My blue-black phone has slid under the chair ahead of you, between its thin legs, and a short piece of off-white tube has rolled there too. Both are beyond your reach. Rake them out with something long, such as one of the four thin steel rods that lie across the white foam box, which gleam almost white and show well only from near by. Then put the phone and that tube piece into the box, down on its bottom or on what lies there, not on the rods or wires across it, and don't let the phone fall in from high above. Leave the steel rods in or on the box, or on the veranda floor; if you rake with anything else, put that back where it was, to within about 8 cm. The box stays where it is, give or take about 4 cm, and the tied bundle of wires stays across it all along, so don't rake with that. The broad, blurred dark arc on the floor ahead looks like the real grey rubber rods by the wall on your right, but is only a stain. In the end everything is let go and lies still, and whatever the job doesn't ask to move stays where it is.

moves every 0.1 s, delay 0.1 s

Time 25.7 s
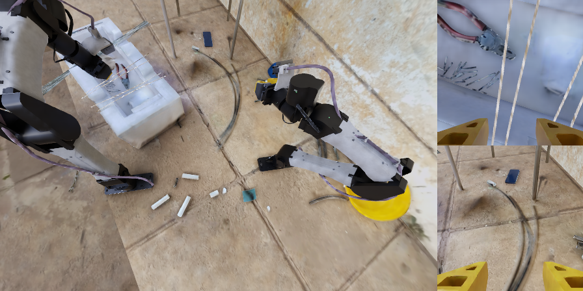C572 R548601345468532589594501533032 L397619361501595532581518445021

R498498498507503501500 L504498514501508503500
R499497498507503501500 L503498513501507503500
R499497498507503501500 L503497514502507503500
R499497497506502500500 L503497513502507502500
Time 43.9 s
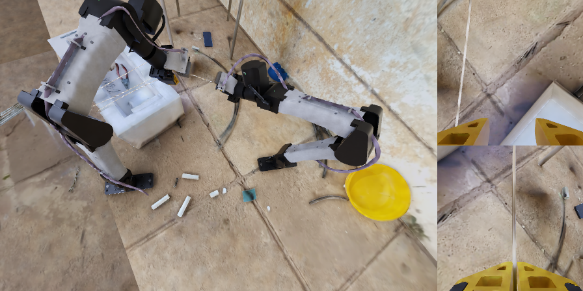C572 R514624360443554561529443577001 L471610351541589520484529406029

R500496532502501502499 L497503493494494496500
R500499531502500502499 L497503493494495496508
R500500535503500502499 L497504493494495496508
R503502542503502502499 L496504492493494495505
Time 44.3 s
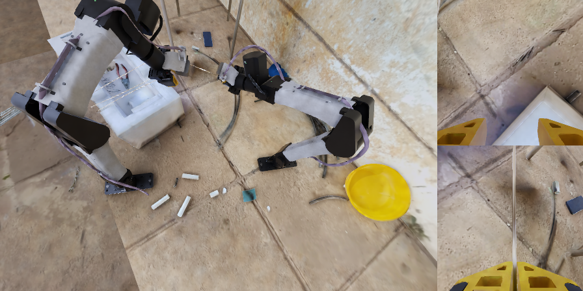C572 R516625372444553564532443576001 L470610349544588519489526404036

R501502531 L497504493494495496500
R501504531502501502499 L497503493494495496505
R501504535502501502499 L498504492493494495500
R503508542502502502499 L497504492493494495500
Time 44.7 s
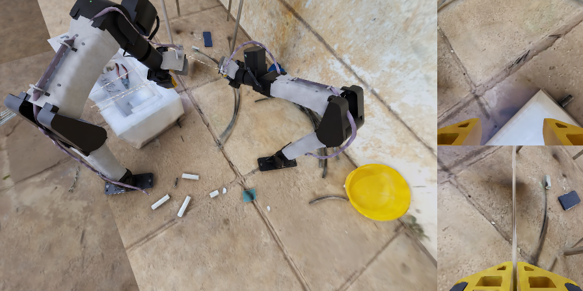C572 R518628383446553566535443574001 L469609348546587518494524403041

R502507532 L497504493494495496500
R501509530502501501499 L497504493494495496500
R501509533502501502499 L497504492493494496500
R503513540502502502499 L496504492493494495500
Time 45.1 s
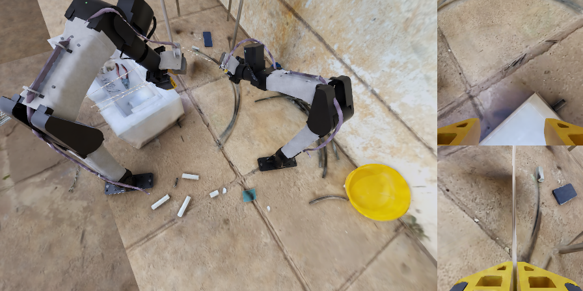C572 R519633393448552567537443573001 L469609346548586518500520402041

R503512531 L497504493494495496500
R503513530502501501499 L497504493494495496508
R502511534503501502499 L498505492493495496508
R504514541503502502499 L497505492493494495500
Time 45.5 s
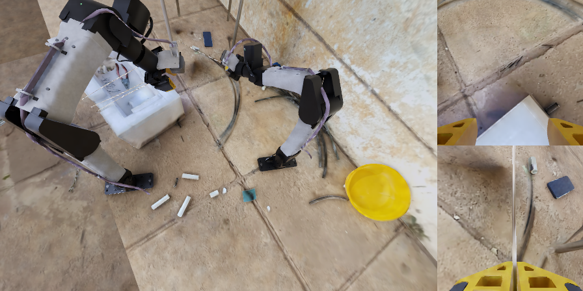C572 R521638403450552569540443572001 L468608345550585517505517402049

R503513531 L497505493494495496500
R503514530501502501499 L497504493493495496505
R502513534502502501499 L497504492493495495505
R504515541502503502499 L497505492492494495500
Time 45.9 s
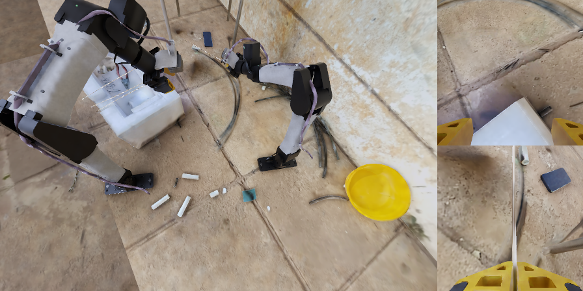C572 R523644414452552571542443570001 L467607343553583517510514401053

R505515531 L497505493493495496500
R505516531501502501499 L498504493494495496500
R503514534502502501499 L498505492494495495500
R504516538503502501499 L497505492493495495500
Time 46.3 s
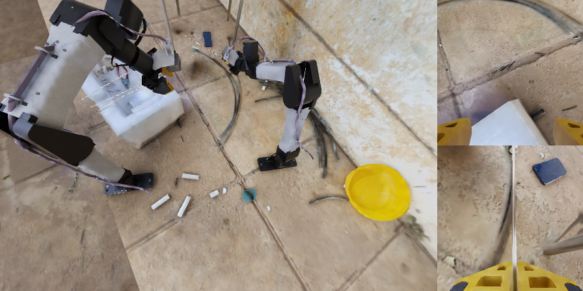C572 R525649424454551572545443569001 L467607342555582517515510402053

R505516530 L497505492493495496500
R504515526501502501499 L498505494493496497508
R502511524 L498506494494496497508
R501509522 L498506494494496497500
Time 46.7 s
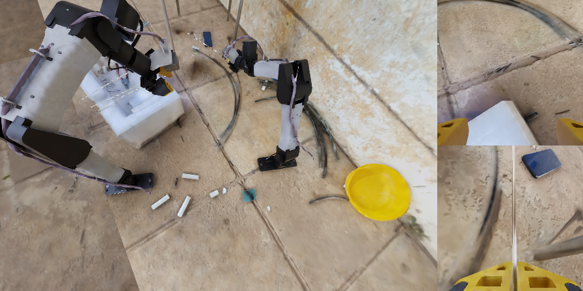C572 R527654433456550574547442567001 L466606341557580517519507402061

R502512519500501501499 L498506494495497497500
R502513515 L498506495495497497500
R501512512 L498507496495498498500
R501511511500501501499 L498507496495498498500
